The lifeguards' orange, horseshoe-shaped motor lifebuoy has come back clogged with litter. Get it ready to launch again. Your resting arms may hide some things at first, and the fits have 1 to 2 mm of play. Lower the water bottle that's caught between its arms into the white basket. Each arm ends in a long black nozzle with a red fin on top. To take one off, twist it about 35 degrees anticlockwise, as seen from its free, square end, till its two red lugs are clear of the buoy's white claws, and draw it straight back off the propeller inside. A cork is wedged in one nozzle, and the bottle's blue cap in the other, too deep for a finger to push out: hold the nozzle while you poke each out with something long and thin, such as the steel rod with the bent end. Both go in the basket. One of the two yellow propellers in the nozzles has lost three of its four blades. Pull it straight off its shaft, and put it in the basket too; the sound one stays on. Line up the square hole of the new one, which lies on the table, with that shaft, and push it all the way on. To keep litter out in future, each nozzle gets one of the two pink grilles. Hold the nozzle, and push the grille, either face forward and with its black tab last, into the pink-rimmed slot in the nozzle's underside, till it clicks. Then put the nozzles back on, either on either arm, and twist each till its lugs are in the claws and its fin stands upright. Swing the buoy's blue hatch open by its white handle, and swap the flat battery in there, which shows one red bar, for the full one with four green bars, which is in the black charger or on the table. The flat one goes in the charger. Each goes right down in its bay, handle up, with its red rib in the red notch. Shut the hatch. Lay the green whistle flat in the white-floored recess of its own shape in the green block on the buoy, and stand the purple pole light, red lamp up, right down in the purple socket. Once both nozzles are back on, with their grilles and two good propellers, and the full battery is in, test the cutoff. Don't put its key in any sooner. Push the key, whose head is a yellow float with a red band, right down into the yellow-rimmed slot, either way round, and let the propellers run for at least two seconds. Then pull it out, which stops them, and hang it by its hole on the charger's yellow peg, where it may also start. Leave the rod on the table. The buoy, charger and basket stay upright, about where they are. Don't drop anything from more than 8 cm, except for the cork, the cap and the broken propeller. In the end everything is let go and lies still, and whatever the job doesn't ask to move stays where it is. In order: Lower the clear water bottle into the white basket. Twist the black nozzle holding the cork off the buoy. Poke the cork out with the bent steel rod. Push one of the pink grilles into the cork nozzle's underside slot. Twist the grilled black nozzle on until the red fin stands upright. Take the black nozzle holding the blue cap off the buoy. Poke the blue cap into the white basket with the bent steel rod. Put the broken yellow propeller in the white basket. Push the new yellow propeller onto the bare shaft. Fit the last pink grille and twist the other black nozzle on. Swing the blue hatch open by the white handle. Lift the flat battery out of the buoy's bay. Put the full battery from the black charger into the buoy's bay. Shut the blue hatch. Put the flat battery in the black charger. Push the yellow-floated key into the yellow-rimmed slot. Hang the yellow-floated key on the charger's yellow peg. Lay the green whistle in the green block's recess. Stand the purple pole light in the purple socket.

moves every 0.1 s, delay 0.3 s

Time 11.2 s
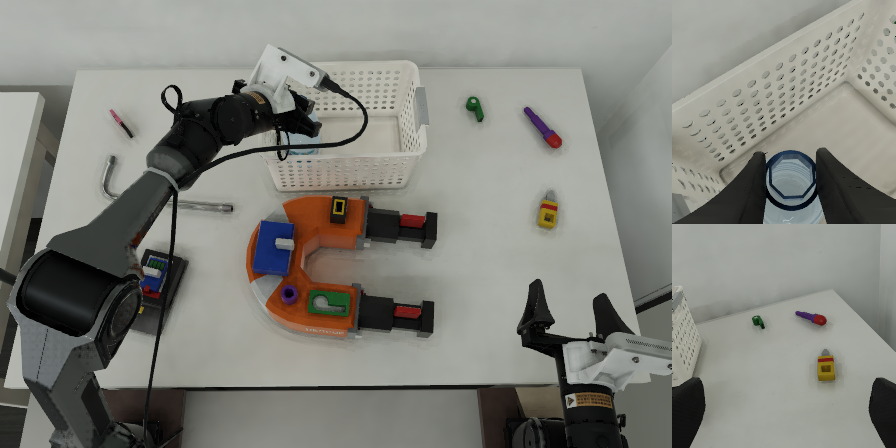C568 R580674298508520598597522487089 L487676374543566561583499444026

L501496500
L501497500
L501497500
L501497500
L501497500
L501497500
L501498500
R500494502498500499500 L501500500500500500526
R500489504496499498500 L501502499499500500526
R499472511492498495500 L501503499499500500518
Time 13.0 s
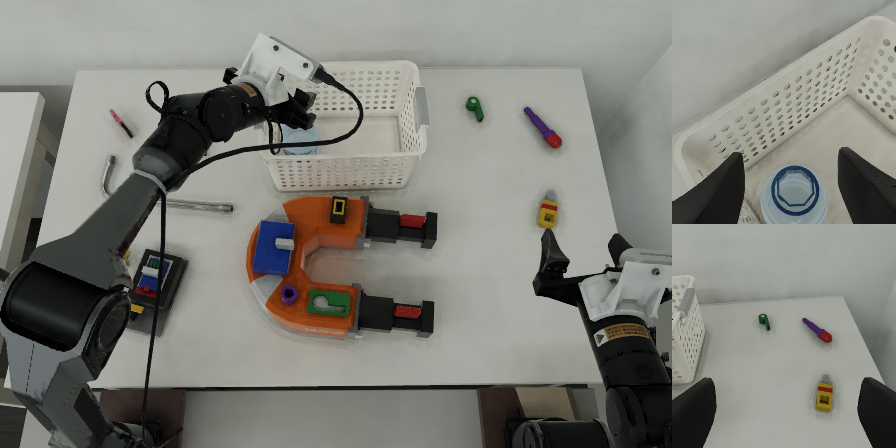C568 R575650314502542591600497500065 L483665372542563565582504443051

R460518537484474473500 L432537477494520538478
R456530528484473475500 L428549475489519536489
R456533521486473476500 L427555473485518533500
R456539511487472476500 L428561472480517529500
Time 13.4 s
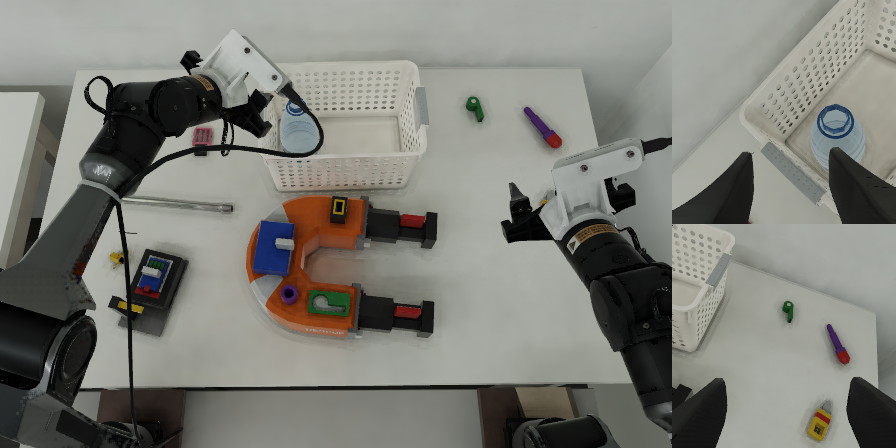C568 R562653331493562578590471532065 L465661366532572562565531430031

R457542504487471476500 L430565471477517527500
R459545495488471476500 L433569470473518524500
R461546489488471477500 L435576470469519521500
R467542484489473479500 L440580469466521517500
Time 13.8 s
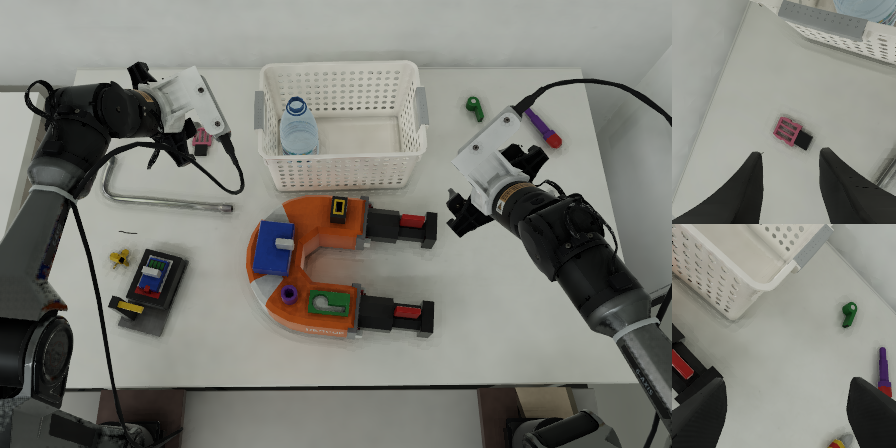C568 R545669337487578561565460565065 L440670360515585550538542418030

R473537481490475481500 L444579468465523515500
R482527481493479484500 L459568470468521510500
R488520482494483487500 L472558472471518506500
R495510486496488490500 L485545474475513503500
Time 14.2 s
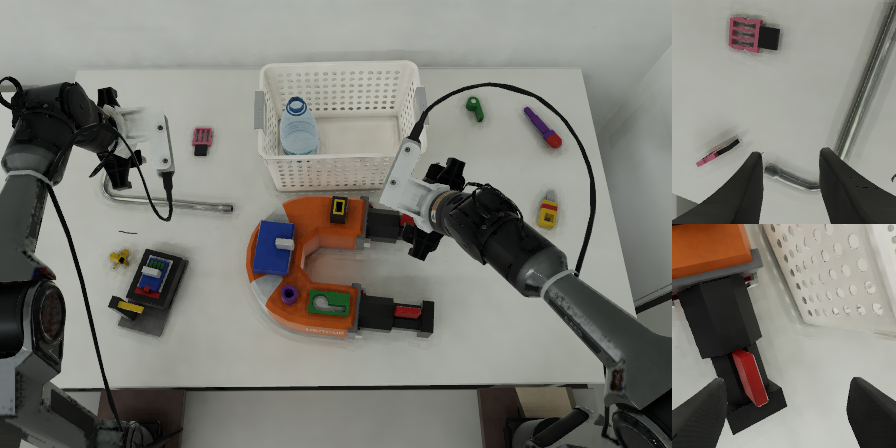C568 R531688333488589545530460587065 L418687355503596527510527404030

R499503489498492492500 L492536474479509501500
R503496493499496495500 L498528474482505500500
R506491495500498497500 L501523474484502499500
R508488496 L503521475485501499500
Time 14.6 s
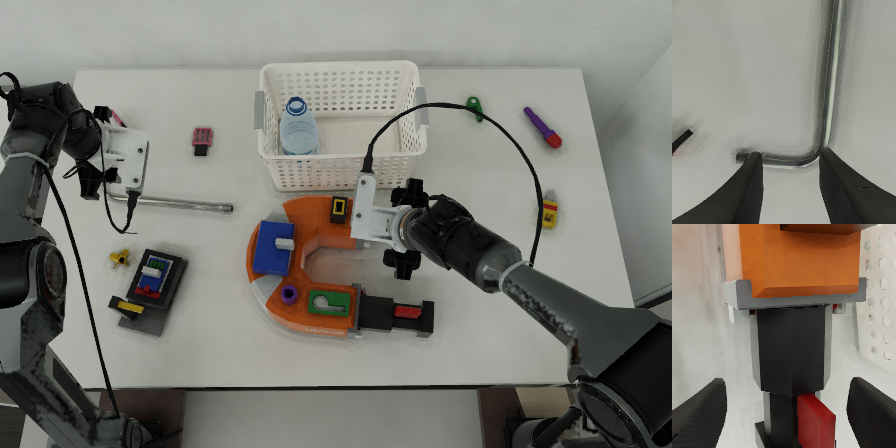C568 R525697329490592537511464593065 L409698354498599514493514401030

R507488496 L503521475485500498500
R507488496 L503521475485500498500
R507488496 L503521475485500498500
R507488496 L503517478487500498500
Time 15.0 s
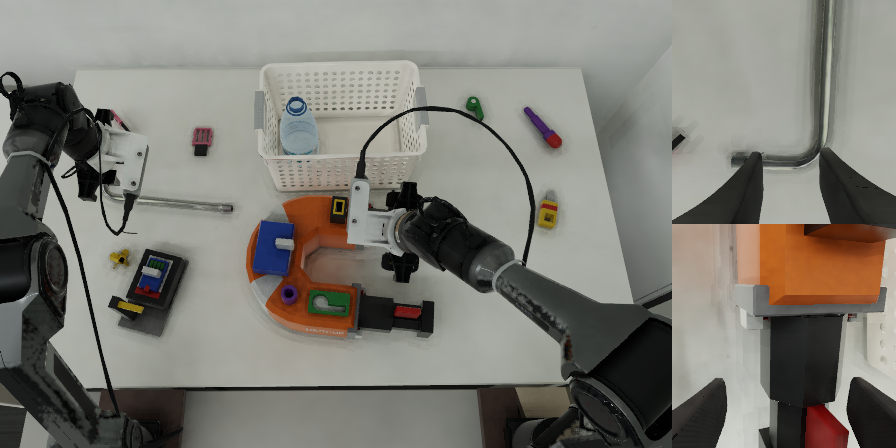C568 R525697329490592537508464593065 L409698354498599513491513401030

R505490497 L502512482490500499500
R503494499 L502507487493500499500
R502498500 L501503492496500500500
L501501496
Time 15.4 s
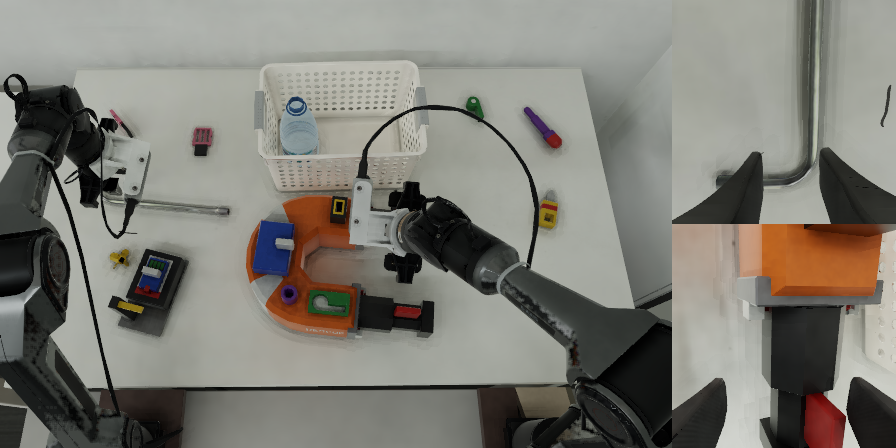C568 R526695328491593537508464593065 L409702350499600504491504401030

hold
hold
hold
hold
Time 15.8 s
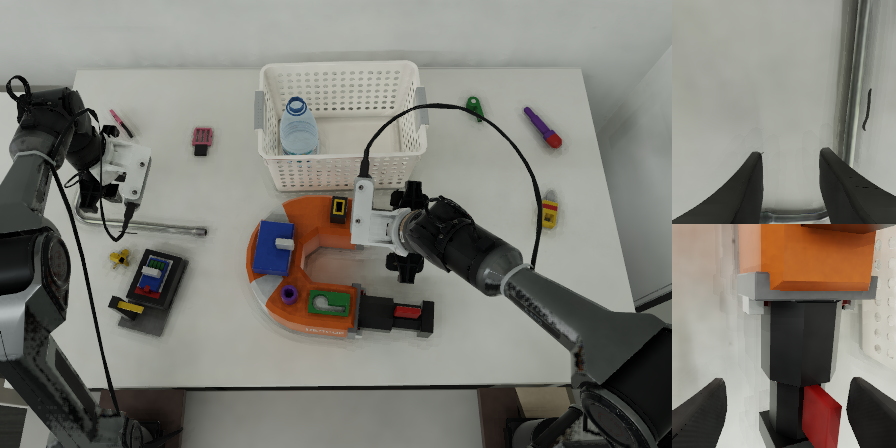C568 R526695328491593537509464593065 L409703348499600501490501400030

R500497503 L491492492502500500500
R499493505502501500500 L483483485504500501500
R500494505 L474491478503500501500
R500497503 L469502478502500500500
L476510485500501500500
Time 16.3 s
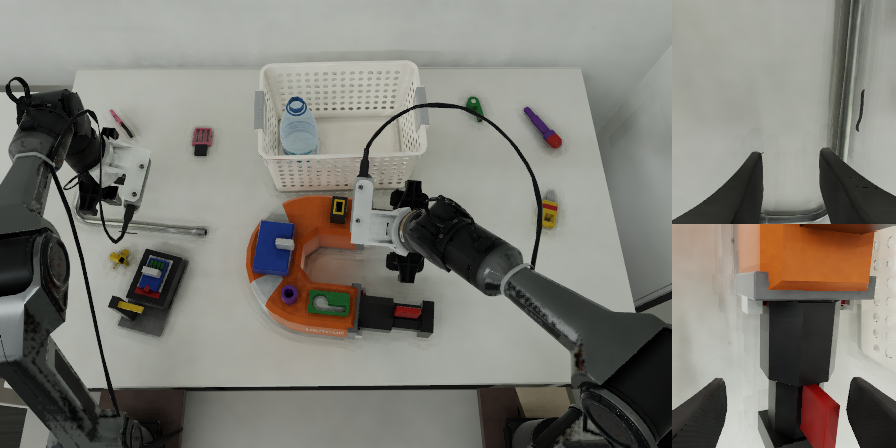C568 R526694328492592538508463593065 L408702345500600500492500400030

L486510493
L495504501
L498502503
L499501504
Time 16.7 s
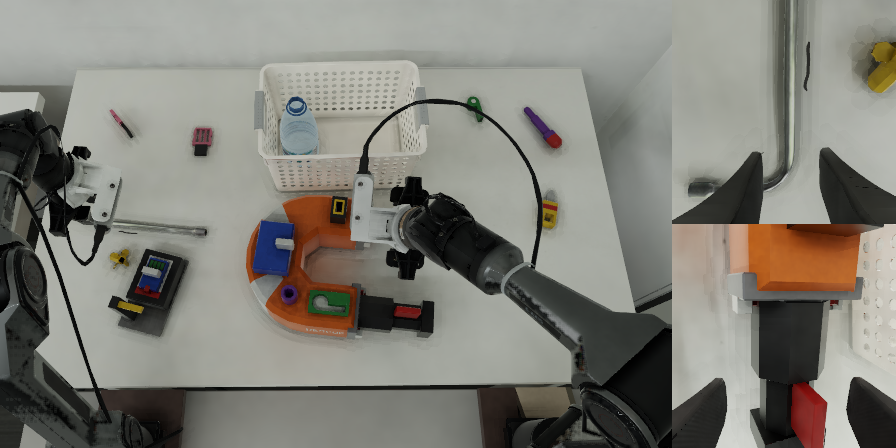C568 R526693329492592539508462592065 L399703337500600499493499400030

L499500504
L499500504
L499500504
L500500503
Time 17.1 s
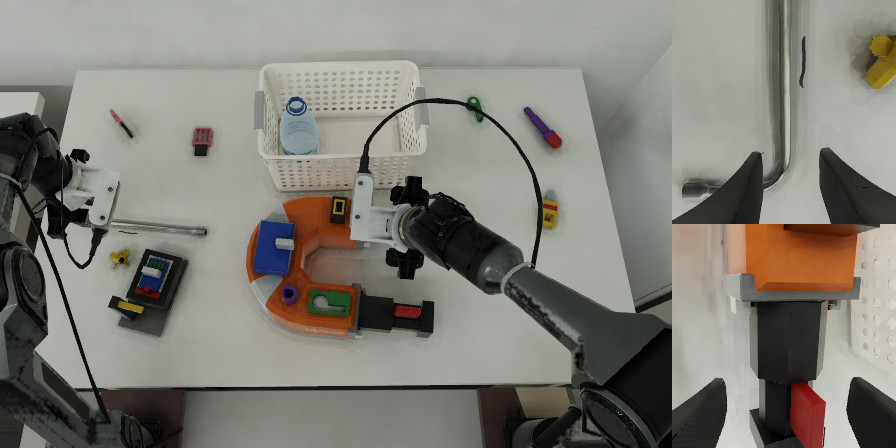C568 R526693329492592539509462592065 L399704337500600499492499400030

L500500502
hold
hold
hold
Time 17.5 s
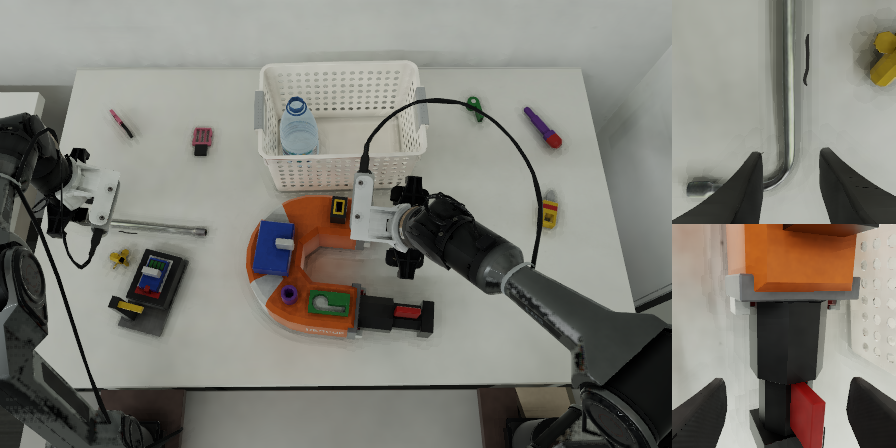C568 R526693329492592539509462592065 L399704338499600500491500400030

R499506503 L500506500499499500500
R499512505 L500511499
R498520509 L500518499
R497526512 L500524498499498499500
R498528511 L500523499
R499526510 L500521500
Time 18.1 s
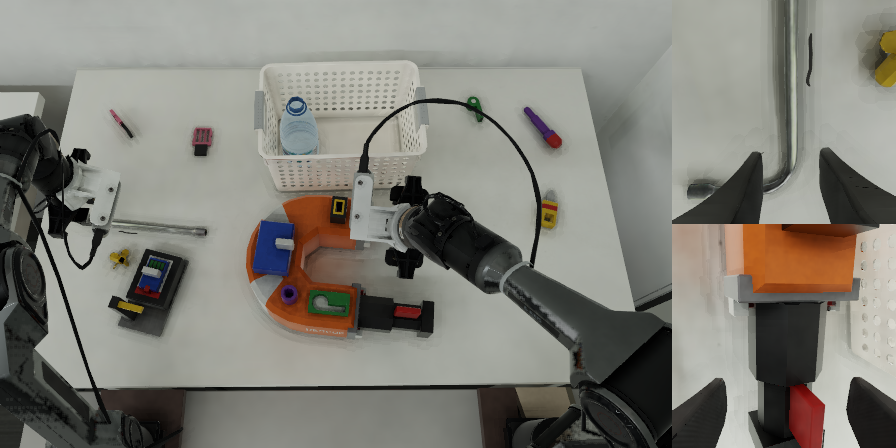C568 R525694330492592539509462592065 L399706338499600500491500400030

R500521507 L500515500
R501517504 L499510500
R502511501 L499506500
R502508500 L500503499
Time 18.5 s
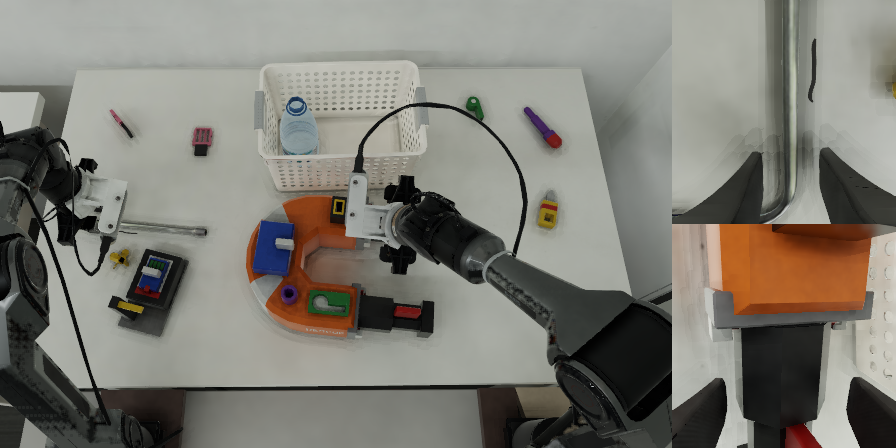C568 R524701334492592539509461592065 L399713338500600500492500400030

R502507499 L500502499
R502507499 L500502499
R502507499
R502507499
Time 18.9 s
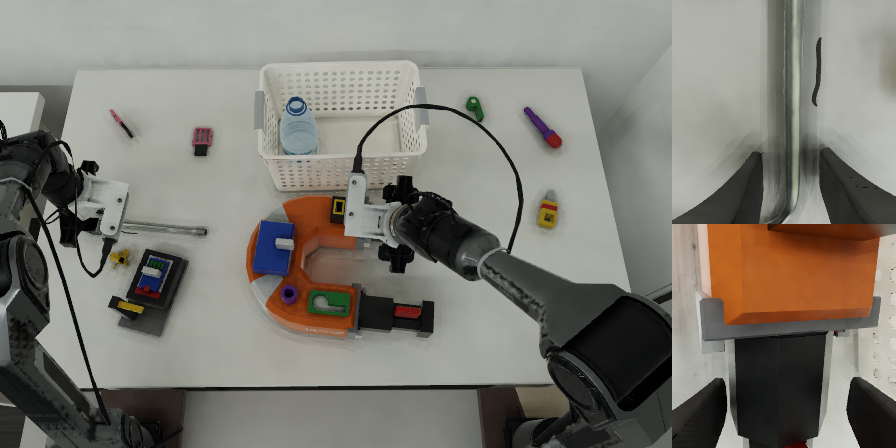C568 R524702335492591540509461592065 L399714338500600500492500400030

R502506498
R502504499
R501502499
hold
hold
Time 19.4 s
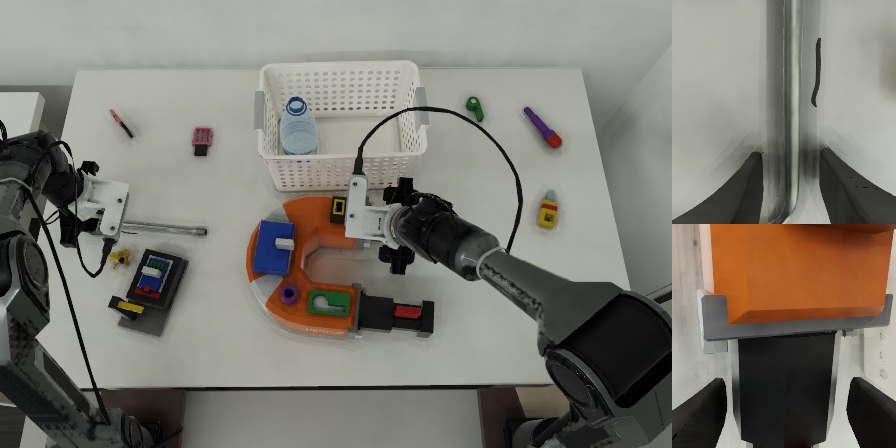C568 R525704334492592539509462592065 L399714338500600500492500400030

hold
R500500500500500500475 L500500500500500500470
R500500500500500501475 L500500500500500500470
R500500500500500500487 L501500499500500500485
R500499500500500500487 L501500499500500500492
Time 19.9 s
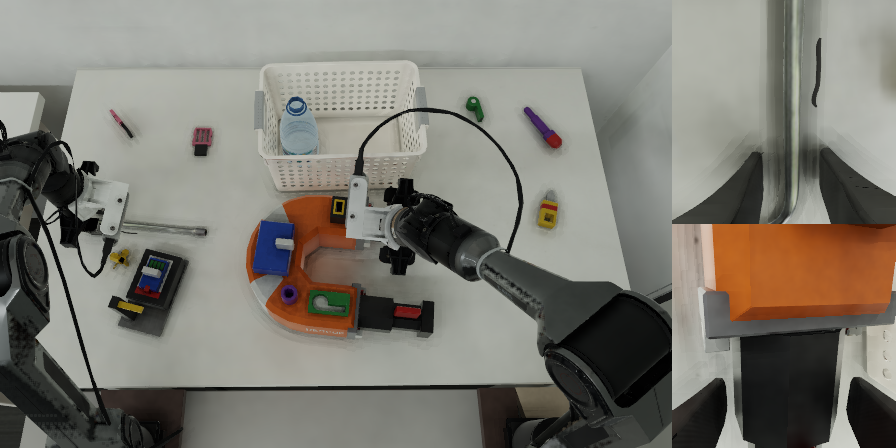C568 R525704334492592539509462592054 L399714338500600500493500400016

R500499500500500500487 L500500499499500500493
L500500499499500500493
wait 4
R500500500503500500490 L500494499
R500500500505500500490 L500487499
R500500500510500499490 L500478499
R500500500514500499490 L500469500
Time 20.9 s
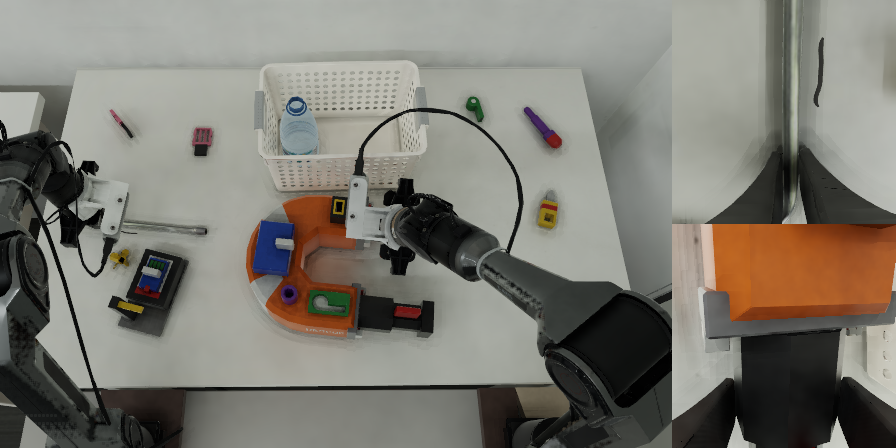C568 R525704334492592539509461592054 L399714338500600500493500400008

R500499500516501498490 L499469503503501501493
R501499500517501498490 L499472505504501502493
R502499501515501498490 L498480505503501502492
R502499501513501498490 L498485504503501501492
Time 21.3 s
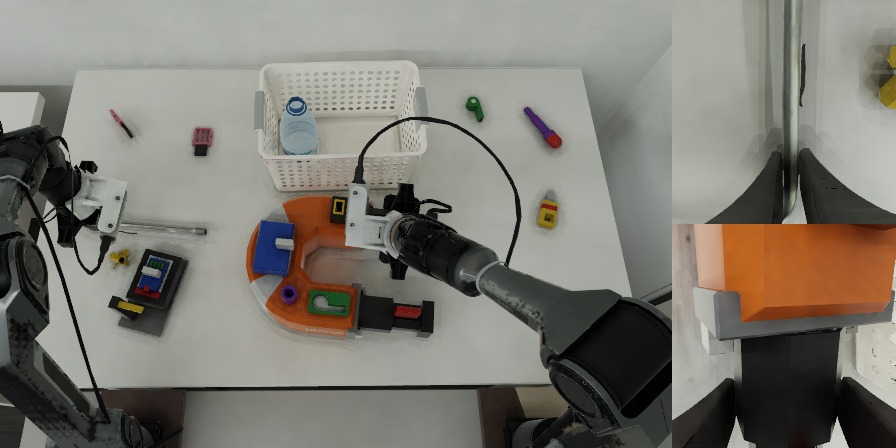C568 R525704334493585552509449586054 L400709336501600497493497400008

R502498502510501498490 L498487504503501501493
R502498502508502498490 L498488505503501501493
R501498502505501498490 L499489505503501501492
R502498502504502498490 L499489505504501501493
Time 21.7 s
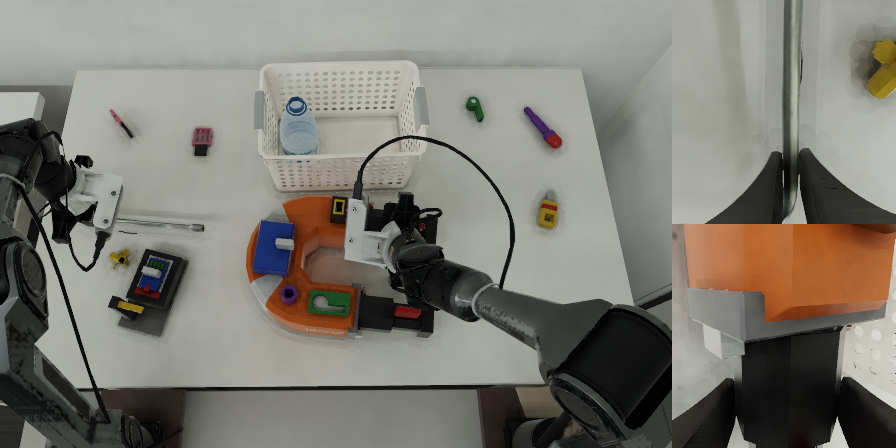C568 R525704334493577563508437577054 L399707336501600497493497400008

R502498502503502498490 L499491504503501501493
R502498502503502498490 L499494503
R502498502502502498490 L499497502
R502499502
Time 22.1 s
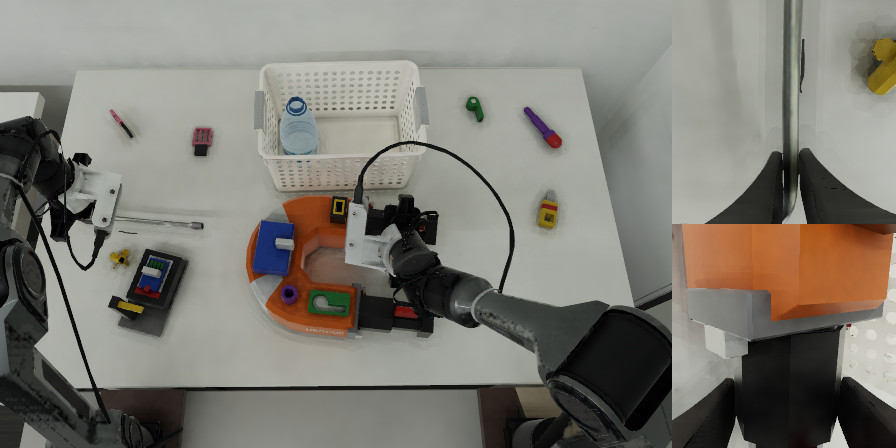C568 R525704334493575565508435576054 L399705337500600499493499400008

R502499502
R502499502
R502499502
R502499502
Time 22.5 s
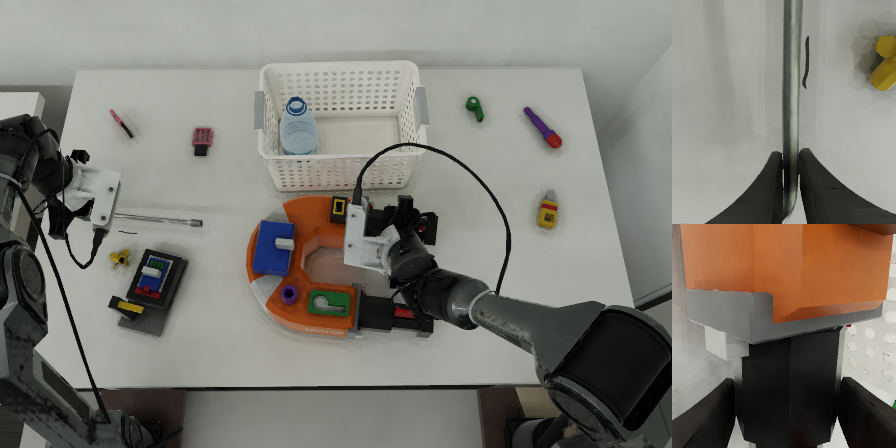C568 R525704334494575566508434575054 L399705337500600499493499400008

R502499502
R501499502
hold
hold
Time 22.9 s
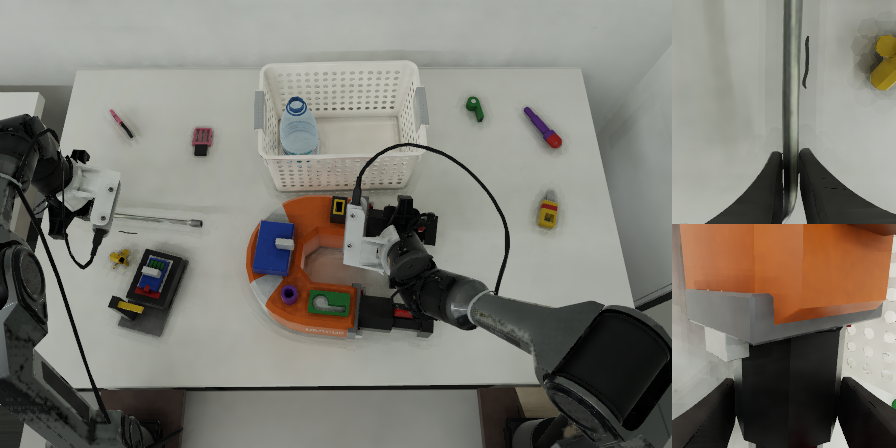C568 R525704334494575566508434575054 L399705337500600499493499400008

R500499501500500500514
R500500500500500500510
R500500499500500500505
hold
R500500499497500500500
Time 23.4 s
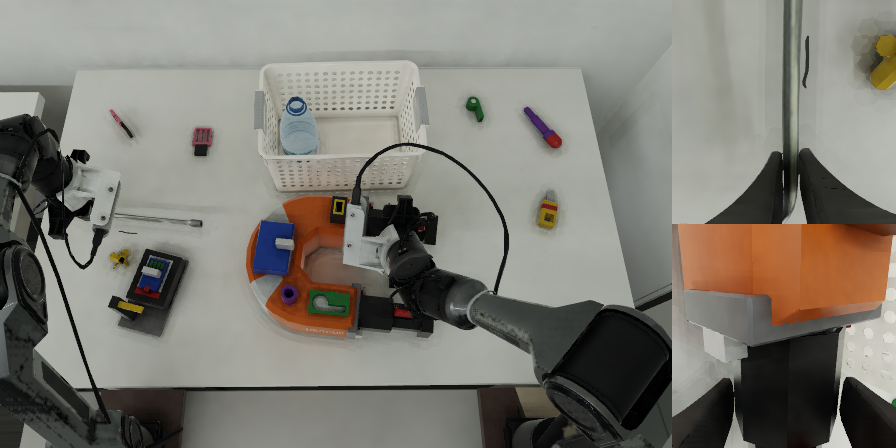C568 R525703335494574567508434575064 L399704337500600499493499400008

R500500499494499501500
R499500499488498501500
R498500499483498503500
R495499499481498504500
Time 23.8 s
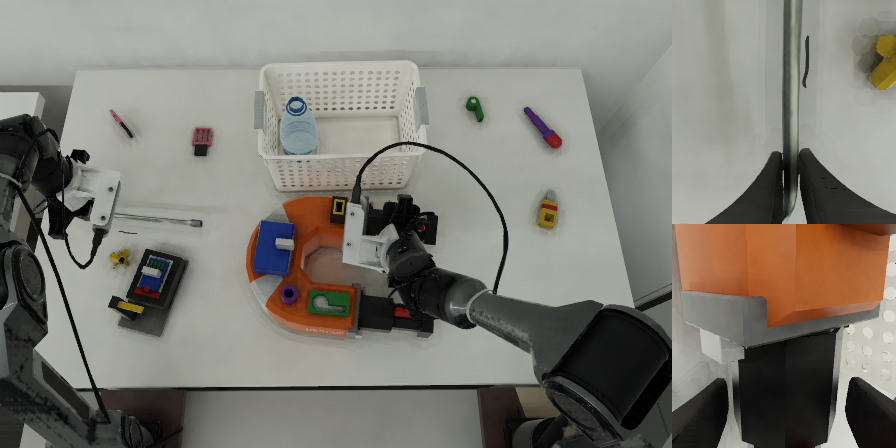C568 R525703335496576565508435576063 L399704337500600499493499400008

R493499499480497505500
R494500499483497505500
R494500499485497505500
R492499502491498505500
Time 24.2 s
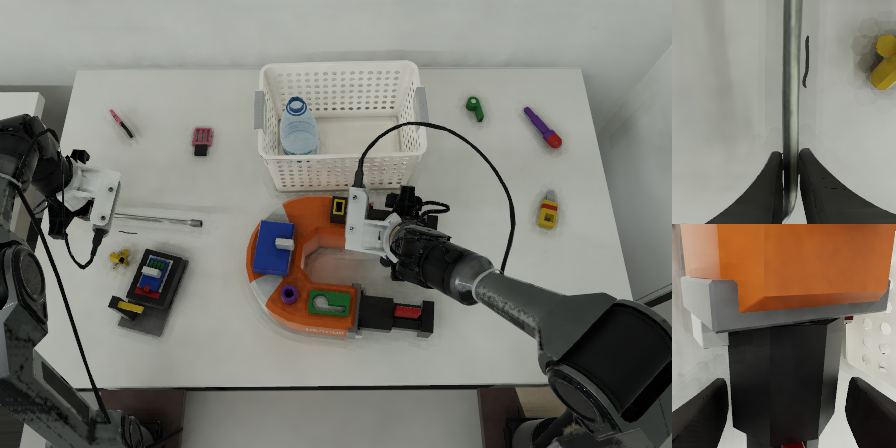C568 R527704335497588548509453588063 L399704337500600499493499400008

R492497504495498505500
R493497505500499505500
R493497506502499505500
R493497506503500505500
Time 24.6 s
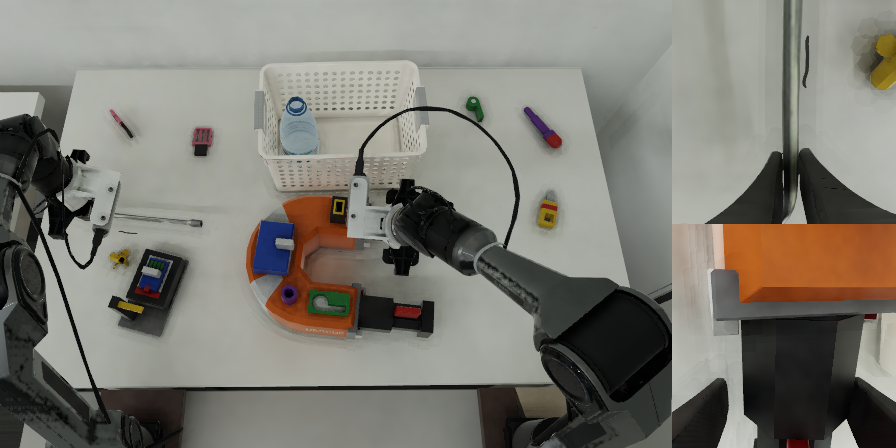C568 R526705333496595531507469595063 L399704337500600499493499400008

R493496506503500505500
R493496506503500504500
R495497505503500503500
R496498503502500502500
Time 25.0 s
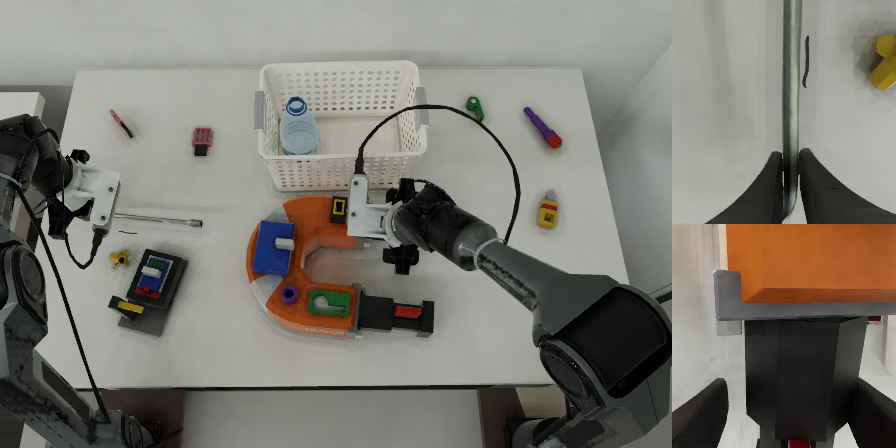C568 R526705333495595531508469595063 L399704337500600499493499400008

R498498502
hold
hold
hold
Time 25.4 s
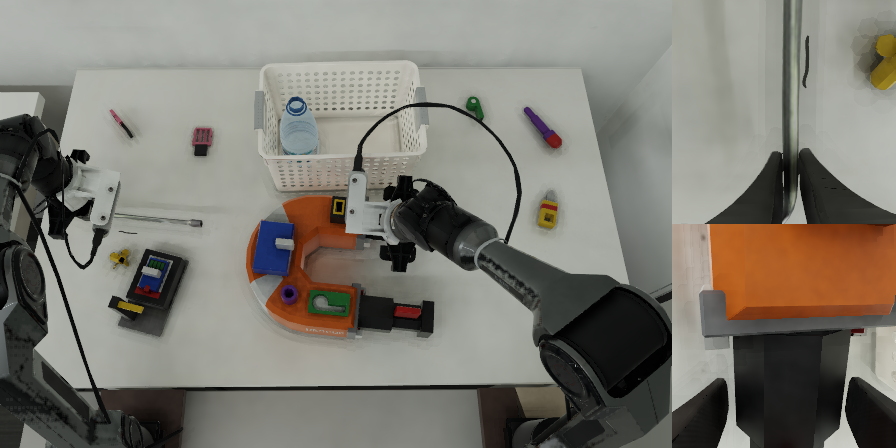C568 R525704334493594533508468594063 L399704337500600499493499400008

R500499500500500501473
R500499500500500500473
R500500500500500500486
R500500500500500500487
R500500500500500500487
